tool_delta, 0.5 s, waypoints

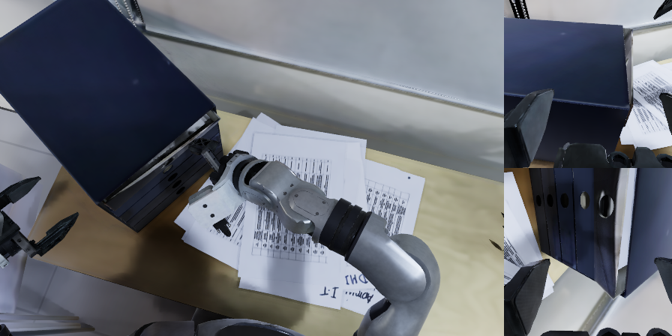R -72 671 225, -57 71 41, -49 -70 52, 81. L -302 642 160, 64 26 72, 75 -1 -66, 81. Camera 957, 0 95 31, 100 0 0

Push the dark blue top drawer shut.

done
